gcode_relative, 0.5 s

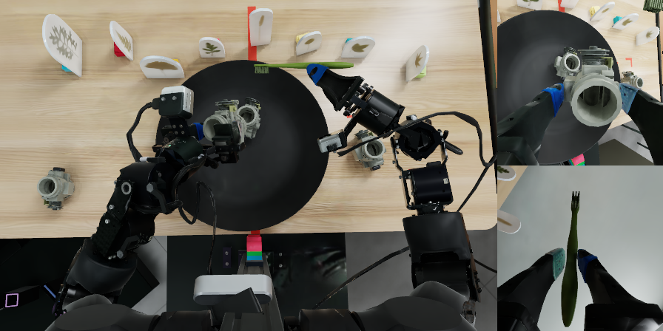R 369 -101 265, 59 80 0, -32 24 92, 13. L 288 50 218, 54 -43 -72, -8 -88 46, 59. Camera 146 1 850, 12 1 -99, -2 -100 -1

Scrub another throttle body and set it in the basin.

T1 G91 G1 X-19.1 Y3.0 Z-7.0 A-0.1 B-0.2 C0.0 S0.0
T2 G91 G1 X-7.3 Y-57.7 Z6.1 A-4.3 B-2.5 C-3.0 S18.3
